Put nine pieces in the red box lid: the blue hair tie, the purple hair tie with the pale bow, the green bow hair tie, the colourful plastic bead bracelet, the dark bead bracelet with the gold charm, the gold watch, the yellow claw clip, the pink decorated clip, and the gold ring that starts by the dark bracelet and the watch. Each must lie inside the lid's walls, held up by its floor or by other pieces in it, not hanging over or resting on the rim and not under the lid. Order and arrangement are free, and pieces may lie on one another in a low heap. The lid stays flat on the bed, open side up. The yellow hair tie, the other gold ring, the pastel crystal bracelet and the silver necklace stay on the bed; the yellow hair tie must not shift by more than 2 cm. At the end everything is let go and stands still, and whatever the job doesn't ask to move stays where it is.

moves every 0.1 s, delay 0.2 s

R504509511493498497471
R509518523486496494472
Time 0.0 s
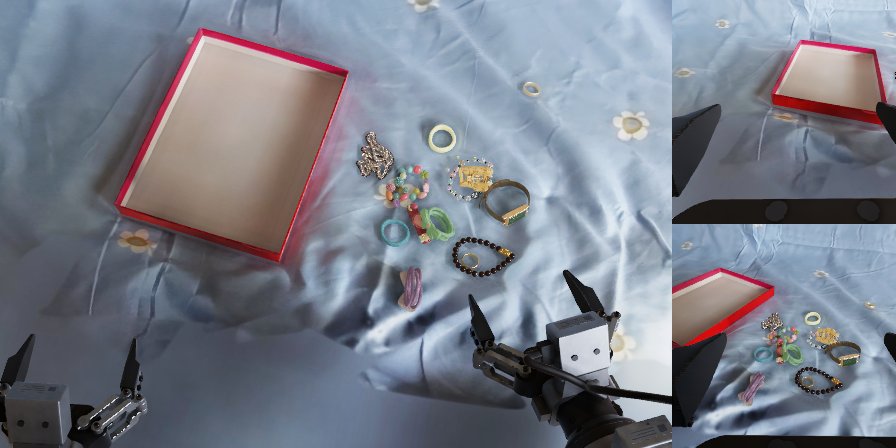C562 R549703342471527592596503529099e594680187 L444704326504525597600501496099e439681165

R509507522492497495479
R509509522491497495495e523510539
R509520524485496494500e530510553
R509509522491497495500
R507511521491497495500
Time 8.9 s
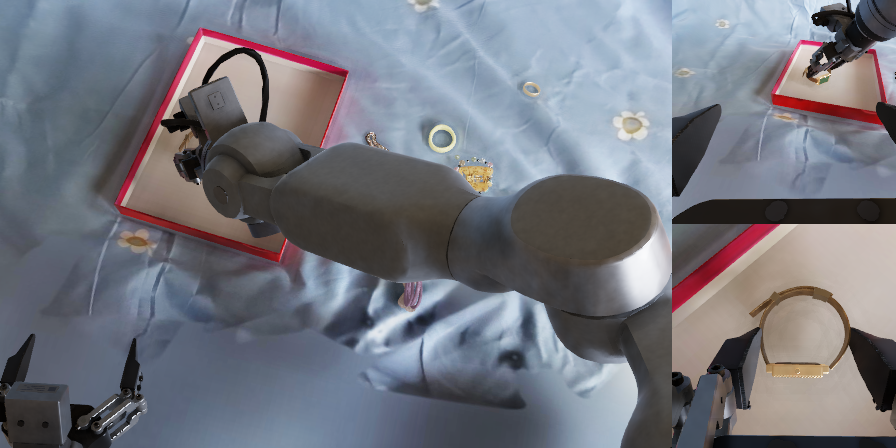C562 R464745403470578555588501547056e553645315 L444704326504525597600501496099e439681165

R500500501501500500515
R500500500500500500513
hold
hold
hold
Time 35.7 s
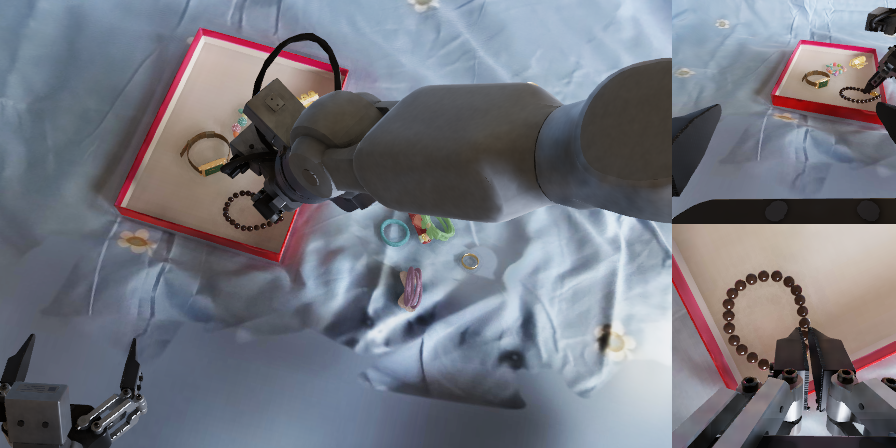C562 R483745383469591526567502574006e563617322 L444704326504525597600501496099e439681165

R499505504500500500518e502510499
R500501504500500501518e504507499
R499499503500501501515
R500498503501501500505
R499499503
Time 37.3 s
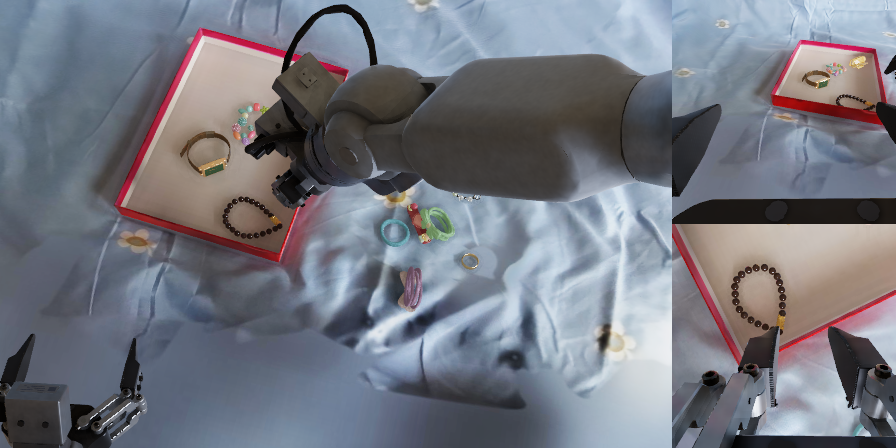C562 R492729380469591527568501573033e576606320 L444704326504525597600501496099e439681165

R502501499
R502501500
R502501500
hold
hold
hold
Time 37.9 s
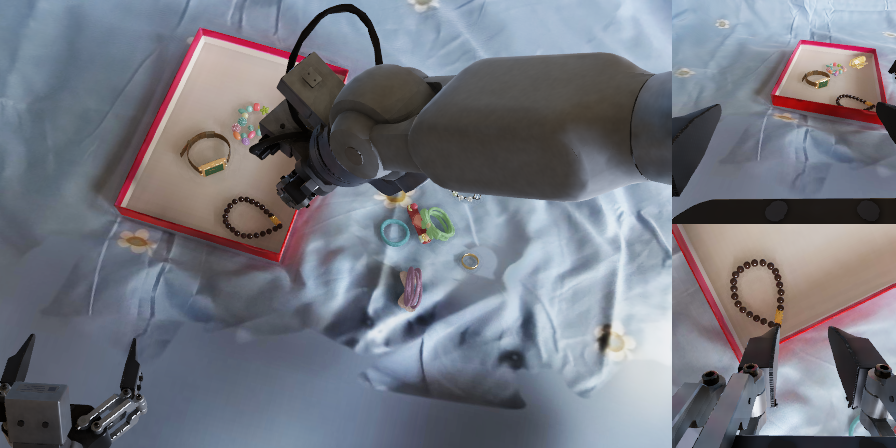C562 R493729380469591527568501574033e578604320 L444704326504525597600501496099e439681165

hold
R508501499e504497499
R529503495501503500500e514488496
R557505490502506499500e526477491
R581508479501510498500e535469486
R592508468499513499500e539467481
R593508457498515500500e539468477
R584506453498516500500e536472476
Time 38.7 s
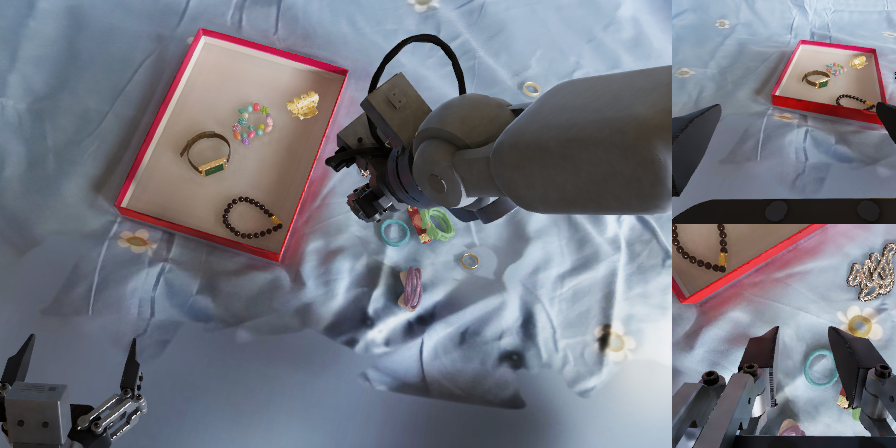C562 R518731376473591533576499565033e588595316 L444704326504525597600501496099e439681165

R565504454497515501500e529479479
R537502468498509501500e518487486
R514500486499503500500e507495494
R502499497
hold
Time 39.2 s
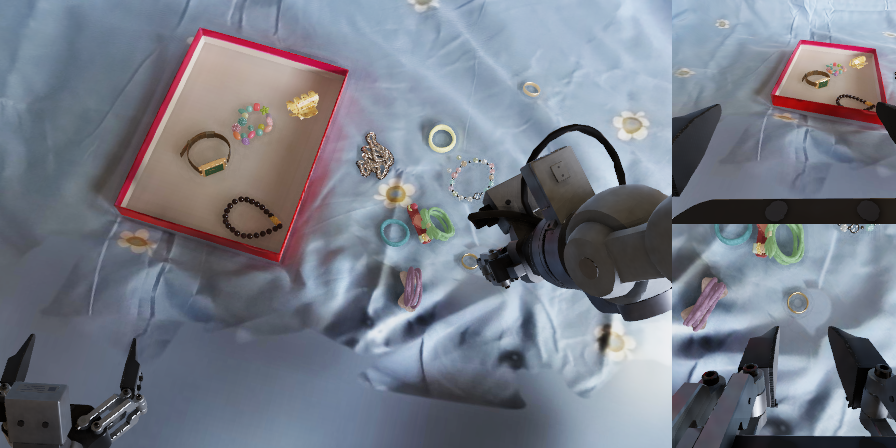C562 R550733359480591535588501547033e602585307 L444704326504525597600501496099e439681165

hold
hold
R497514506
R494527512500500502500
R493533516
R494531517500499501500
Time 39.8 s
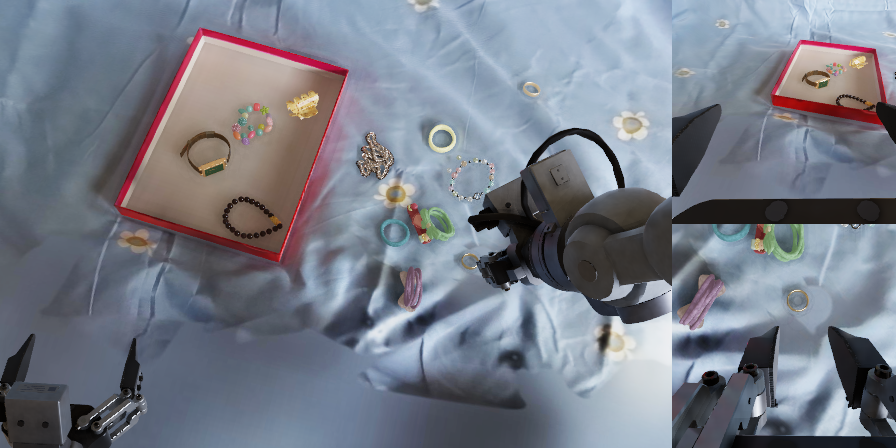C562 R549736359479591535588502547033e601587308 L444704326504525597600501496099e439681165

R493529516
R496519512
R497510507
R497503505
R498502503
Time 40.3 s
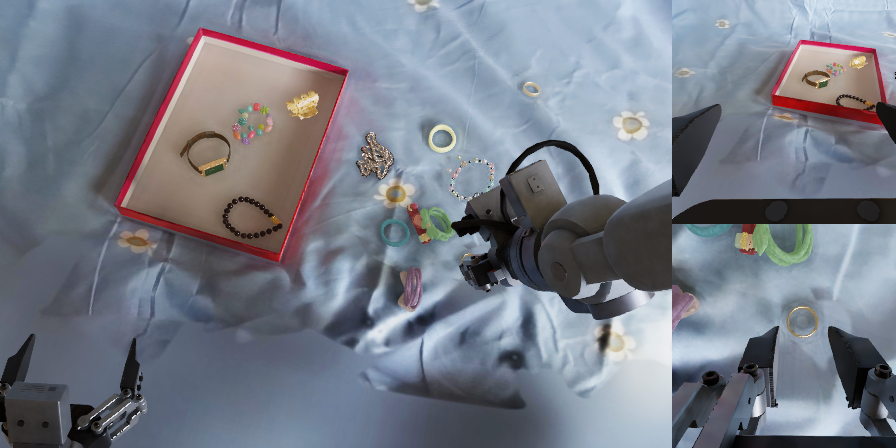C562 R547749365478591534588503547033e596599314 L444704326504525597600501496099e439681165

R499502501500500501467
R499502500500500501467
R500501500500500500477
R500501501500500500481
R500501501500500500481
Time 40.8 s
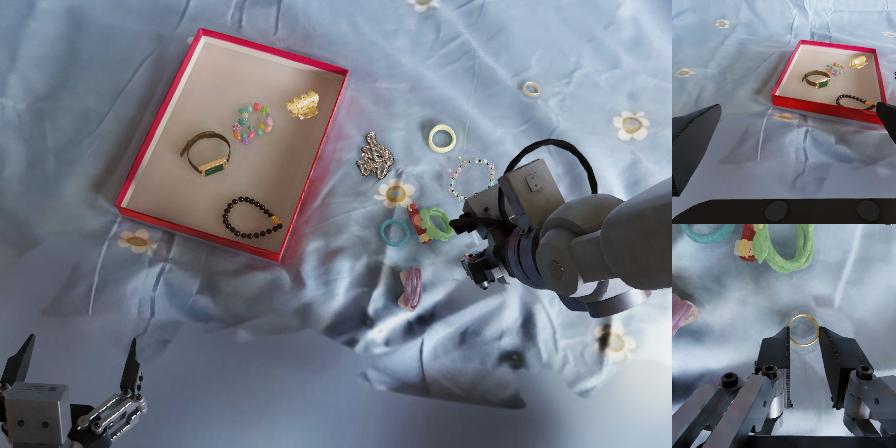C562 R546750366477591535588504547020e596599314 L444704326504525597600501496099e439681165

R500501500500500500481
R500487499
R500474499
R495465504
R491465505
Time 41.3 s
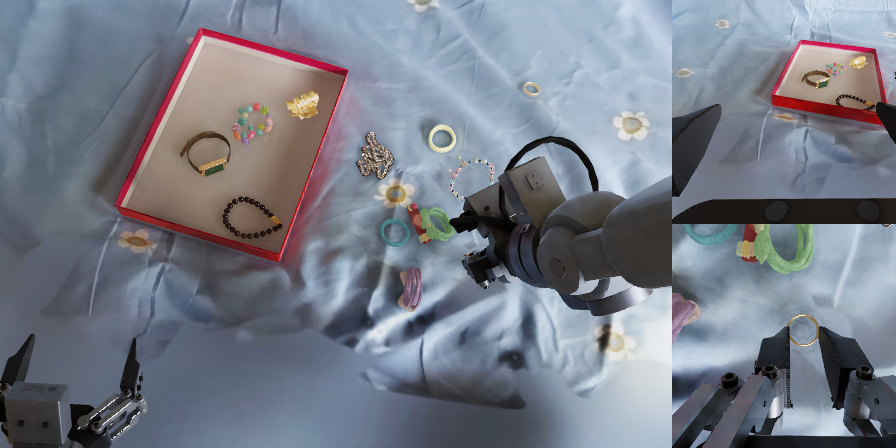C562 R546747366477591534588504548020e596598314 L444704326504525597600501496099e439681165

R484469508
R479472512
R485484508
R494493504
hold
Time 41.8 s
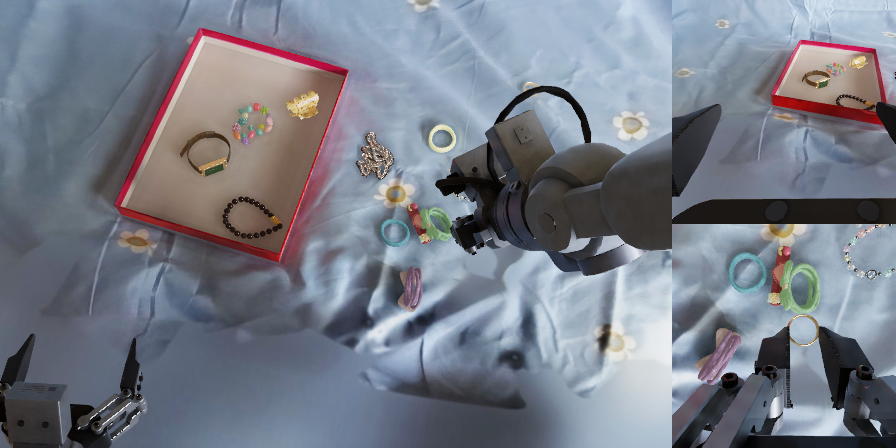C562 R540732369477591534588504548020e595588312 L444704326504525597600501496099e439681165

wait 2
R485499504
R471500507
R461500509
R463501509
R463501510
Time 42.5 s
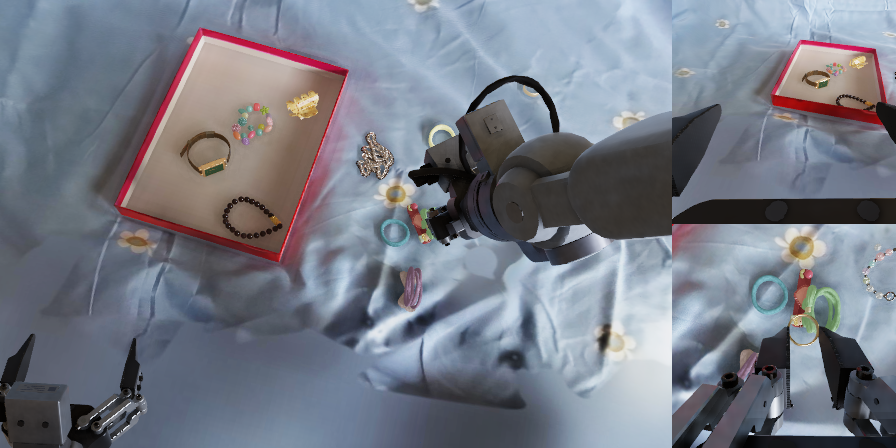C562 R533732371478591534588504547020e591588313 L444704326504525597600501496099e439681165

R464501510
R464501510
R463501510500501500490
R463500509
R463500510e484517506
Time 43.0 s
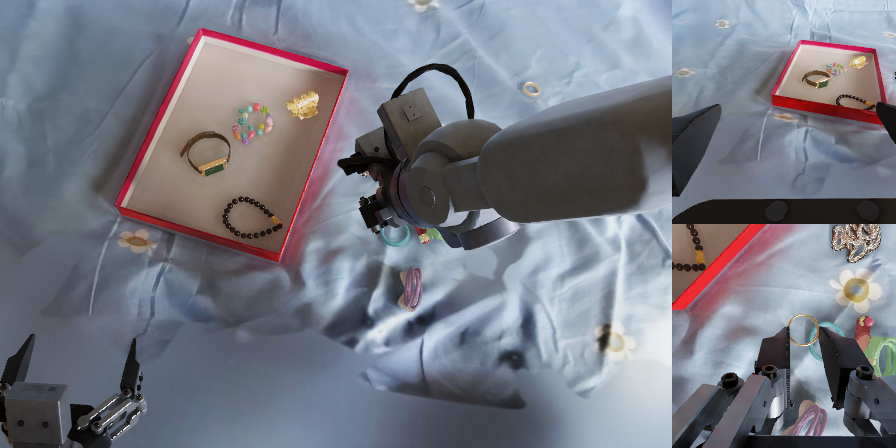C562 R513733375478591534588504547020e578593318 L444704326504525597600501496099e439681165

R463501510501500499490e486521506
R462501510
R460500509
R464500511
R464500510e486525503
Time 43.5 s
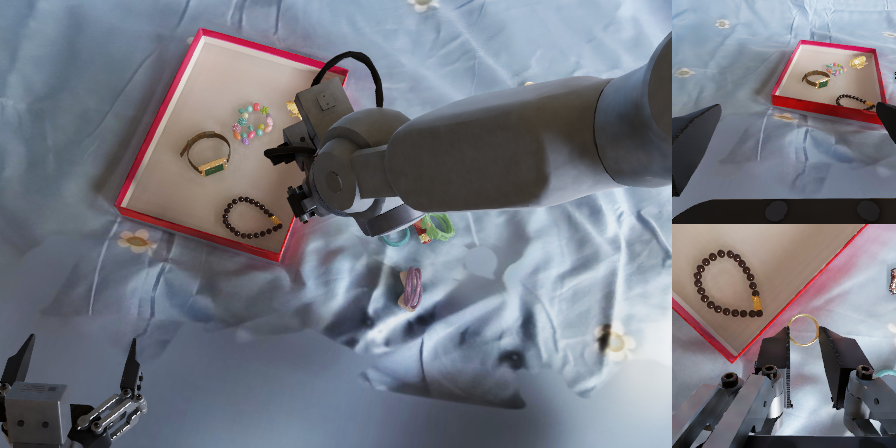C562 R496733378479592535588502547020e568600321 L444704326504525597600501496099e439681165

R464501510e488530503
R462503509
R462502510
R469512510
R475522509501501500490e480539497
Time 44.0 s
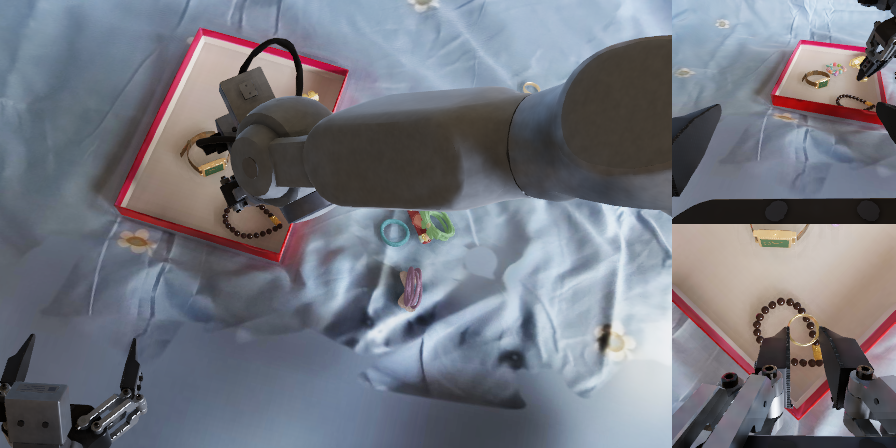C562 R478735381479591535588502547020e558611321 L444704326504525597600501496099e439681165

R481525506e487542496
R486522503
R492518504
R497514503
R498510500
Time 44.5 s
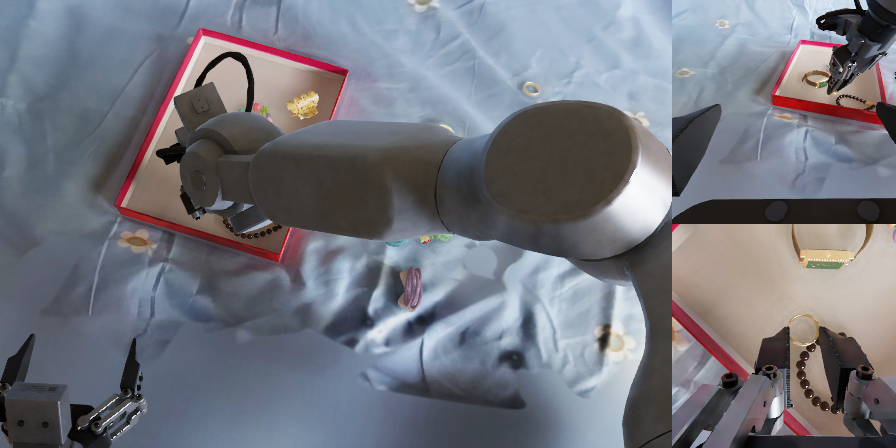C562 R468744384480591536588502547020e549625320 L444704326504525597600501496099e439681165

R498504501500501500514
R499501501500500500514
R499500500500500500512
hold
hold
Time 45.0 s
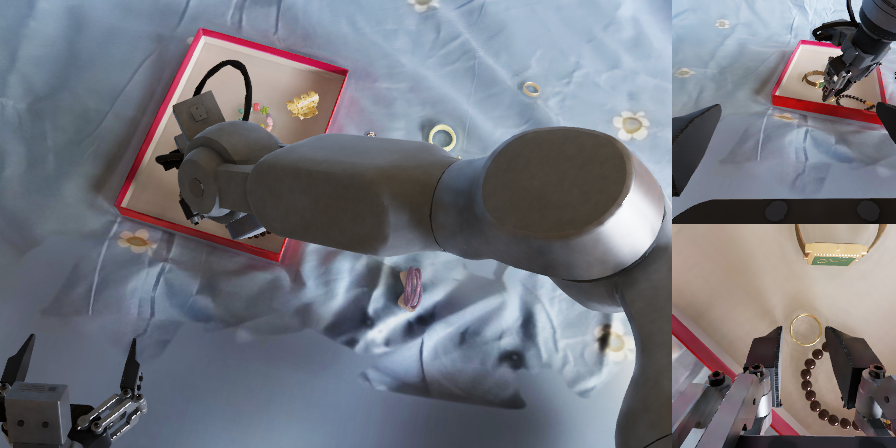C562 R467748384480591535589502546031e550631319 L444704326504525597600501496099e439681165

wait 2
R502482496
R504463492
R507458491500499501507
R511465487500499501507
R518475486500500500505
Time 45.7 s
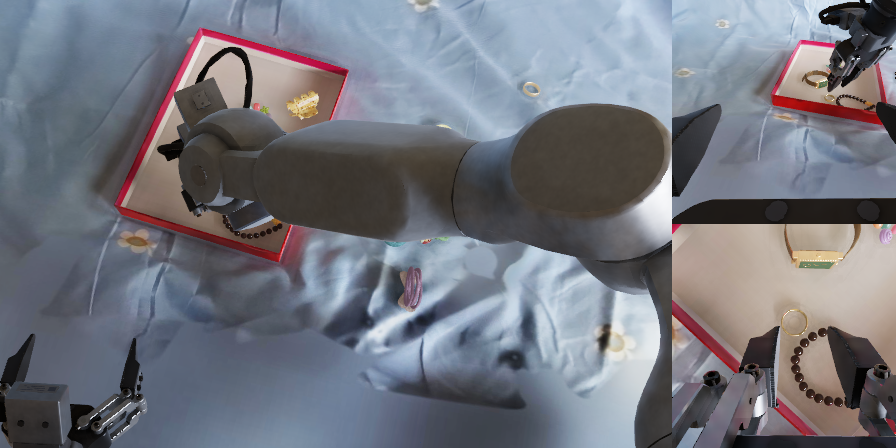C562 R469737383480591536589501546034e556625320 L444704326504525597600501496099e439681165

R517478486
R509488491e519494500
R501496495e509501500
R498500496
R500501498
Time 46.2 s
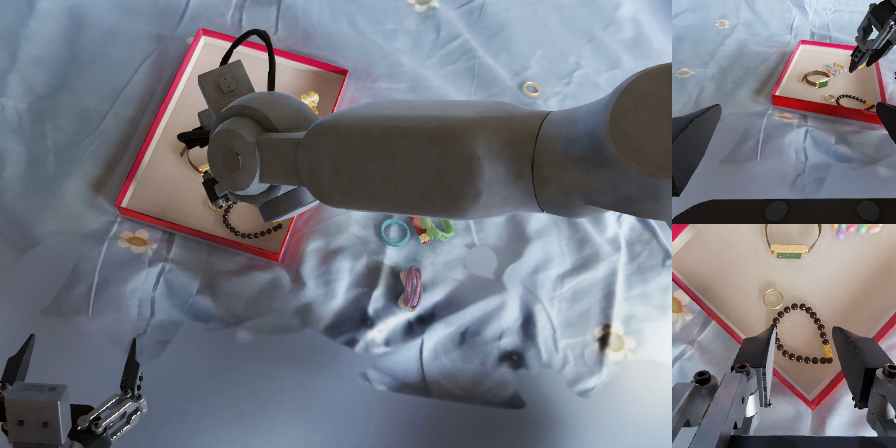C562 R476728379480591536589501545039e566618322 L444704326504525597600501496099e439681165

hold
hold
R505501498500501501500e506501500
R519503494501506501500e518502498
R538506487503512501500e533505496
R551508473502517502500e545506493
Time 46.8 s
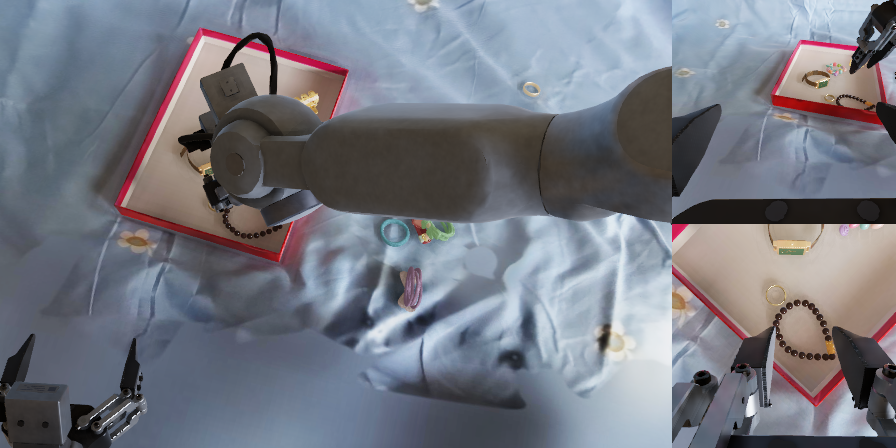C562 R478728379480591537590502544039e569619321 L444704326504525597600501496099e439681165

R562508459500520502500e552507488
R568504448499522501500e555507484
R567501439497523501500e552506481
R558499437496521501500e545504481
R545497445496516500500e534503483
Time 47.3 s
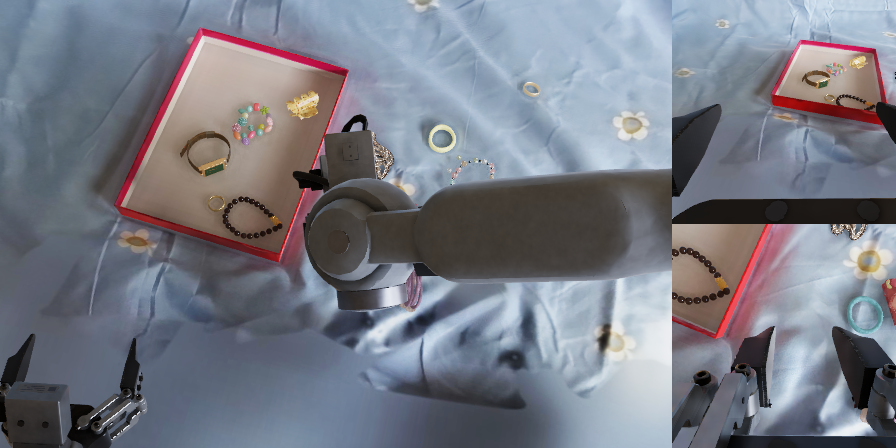C562 R514731362497589545600502503039e593622316 L444704326504525597600501496099e439681165

R526498462497509500500e521502489
R508499483498503501500e508501495
R500500496
hold
hold
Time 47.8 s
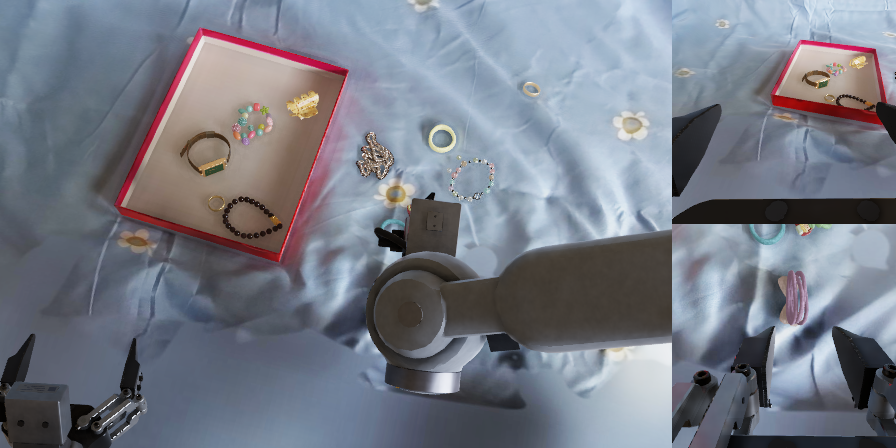C562 R527730347504591541599502487039e605623311 L444704326504525597600501496099e439681165

hold
R501512508
R502525516500499502500
R506532519501499501500
R508532516500499500500
R505530514500499501500
R504520511
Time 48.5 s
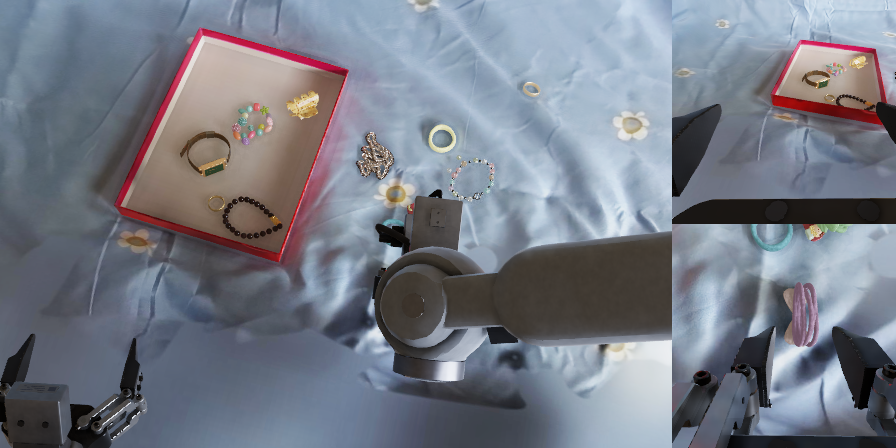C562 R527739352500591541599505490039e605626310 L444704326504525597600501496099e439681165

R504512505
R501505503
R502504501
R501503501500499499461
R501502500500499499461
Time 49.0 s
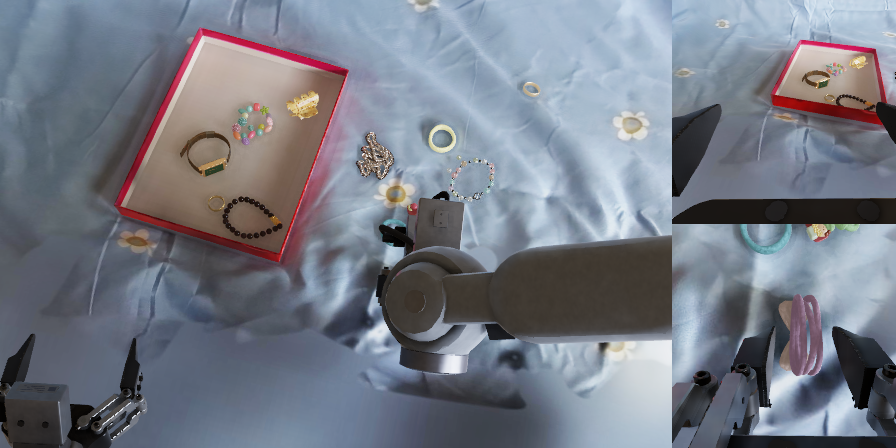C562 R528746356499591541599506490039e603630310 L444704326504525597600501496099e439681165

R501501500500500500473
R501501500500500500492
R501500500500500500493
R501500500500500500493
R501487500
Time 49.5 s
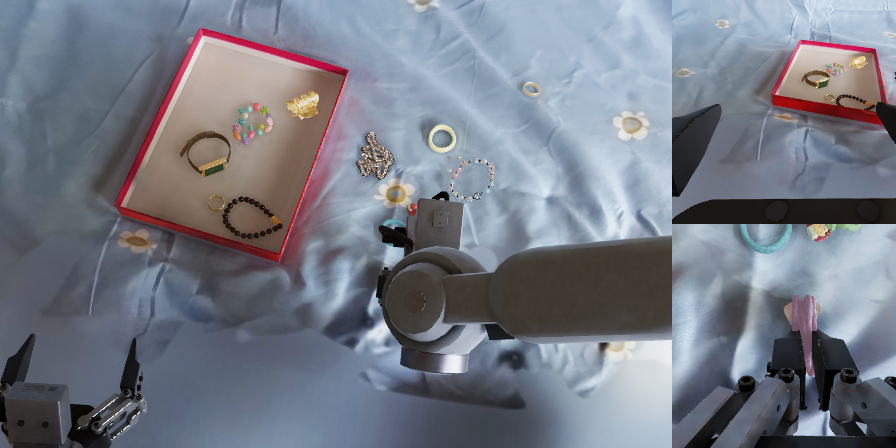C562 R528746356499591541599505491008e604629310 L444704326504525597600501496099e439681165

R500474500
R493465505
R488464509
R484469514
R482475516
R489486511
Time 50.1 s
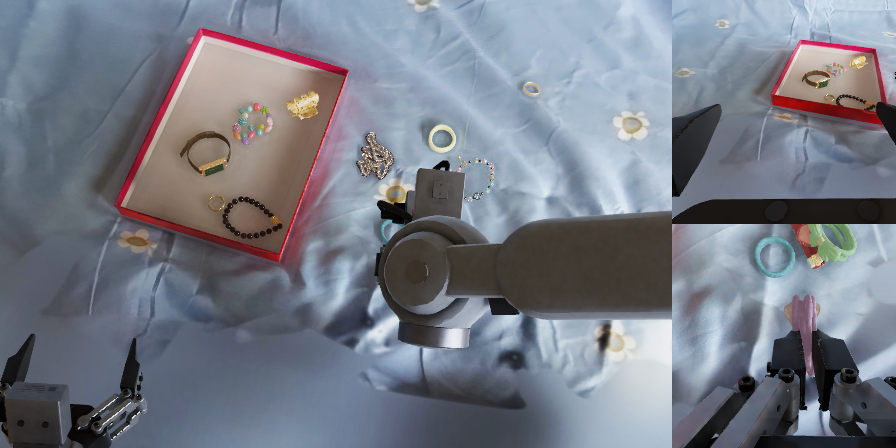C562 R526734358500591541599505490008e605624311 L444704326504525597600501496099e439681165

R497493506
hold
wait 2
R486499507502496500492
R472500513503492500492
R465501516504490501492
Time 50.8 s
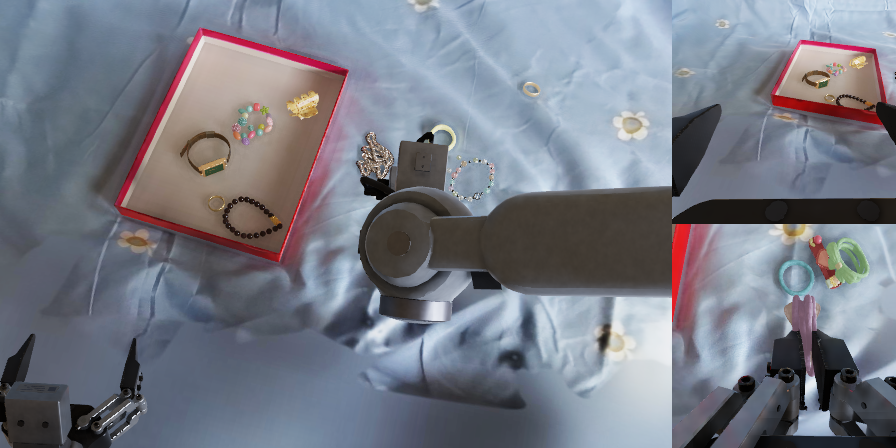C562 R522729361499591542600505492008e601622313 L444704326504525597600501496099e439681165

R468502516504490501492
R469503515504490500492
R469502515504490500492
R468502515503490500492
R469503516503490500492
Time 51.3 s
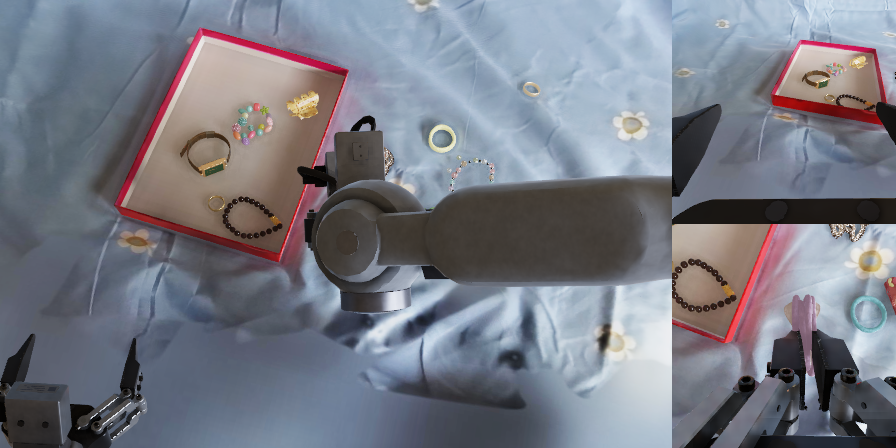C562 R503729369488587547599507512008e590623317 L444704326504525597600501496099e439681165

R468502516504490500492
R470503516504491500492
R468503516504490500492
R469503516504490500492
R470502516504491500492
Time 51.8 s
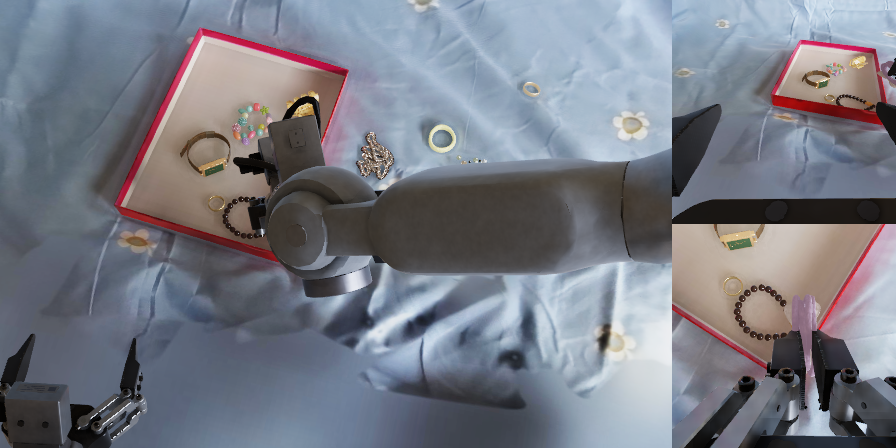C562 R485730376478584550595506531008e579624319 L444704326504525597600501496099e439681165

R470502516503491500492
R469503516503490500492
R470504518504490500492e480512500
R470507517504491500492e479516499
R470508516503491501492
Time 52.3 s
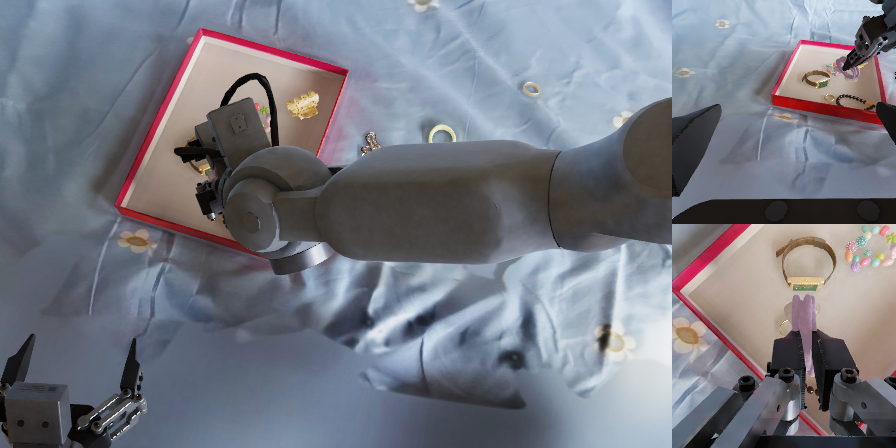C562 R468730384469581550587503549008e567626320 L444704326504525597600501496099e439681165

R474516514503492501492
R483526513504493500492
R490527507502495499492
R496521505e492522494
R498517505e495522494
